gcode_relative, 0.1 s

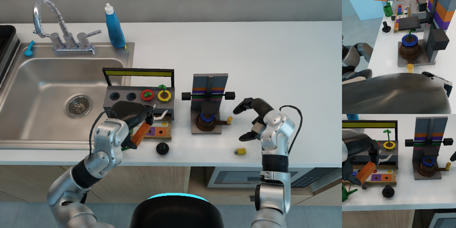R 373 -173 55, -12 84 -53, 99 5 -14, 93, tips -44 27 119, -49 131 116, -61 44 48. L 295 101 120, -20 -39 -90, 89 -46 0, 67, tips 43 46 124, 46 122 118, 60 45 47. Camera 2 -2 722, 51 4 -86, 5 -100 -2

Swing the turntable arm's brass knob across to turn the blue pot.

T1 G91 G1 X-2.7 Y3.3 Z-6.7 A-0.7 B-2.3 C0.1 S96.0
T2 G91 G1 X0.0 Y0.0 Z0.0 A0.0 B0.0 C0.0 S54.1
